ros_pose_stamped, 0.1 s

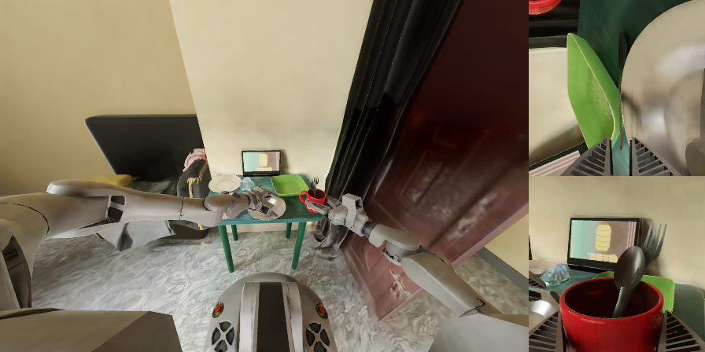R 439 -220 110, 87 47 -18, 48 -88 0, 91. L 520 -5 67, 76 -46 -47, -28 41 -87, 17. Base. Camera -121 23 575, 86 1 -52, 1 -100 0
right_pose: {position: {x: 0.4386, y: -0.2199, z: 0.1095}, orientation: {x: -0.746, y: -0.190, z: -0.620, w: 0.155}}
right_gripper: {position: 0.0905}
left_pose: {position: {x: 0.5200, y: -0.0048, z: 0.0671}, orientation: {x: -0.340, y: 0.786, z: -0.421, w: 0.300}}
left_gripper: {position: 0.0169}
base: {forward: 0.0000, left: 0.0000, turn_left: 0.000}

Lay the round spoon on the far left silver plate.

right_pose: {position: {x: 0.4388, y: -0.2204, z: 0.1107}, orientation: {x: -0.745, y: -0.190, z: -0.621, w: 0.155}}
right_gripper: {position: 0.0501}
left_pose: {position: {x: 0.5315, y: -0.0114, z: 0.0590}, orientation: {x: -0.340, y: 0.786, z: -0.421, w: 0.301}}
left_gripper: {position: 0.0168}
base: {forward: -0.0002, left: 0.0001, turn_left: 0.000}
